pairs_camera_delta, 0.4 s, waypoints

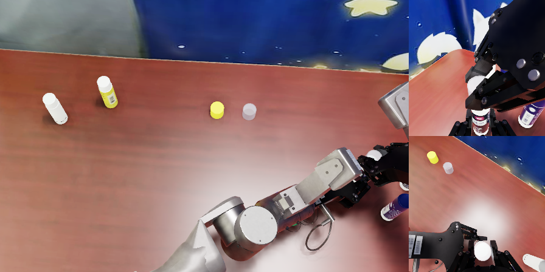R 272 33 894, -31 -15 94, 83 -52 19, 24. L 274 61 960, 82 -30 48, 48 82 -31, 24. Camera 966, 0 -36 -93

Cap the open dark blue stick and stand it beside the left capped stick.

R: position x=+1 y=+9 z=+17 rotation rx=-0.2 ry=+0.0 rz=+0.0 grip=-24 | L: position x=+0 y=+0 z=+0 rotation rx=+0.0 ry=+0.0 rz=+0.1 grip=-24
